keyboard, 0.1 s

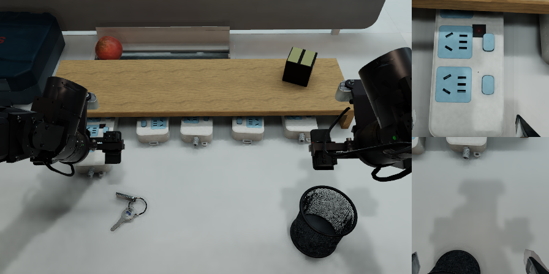R 232 456 334, 0 89 45, 100 0 1, 87. L -234 554 417, -4 85 52, 100 2 4, 85. Camera 607, 0 77 64, 100 0 0

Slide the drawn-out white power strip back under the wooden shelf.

L> s1 z3
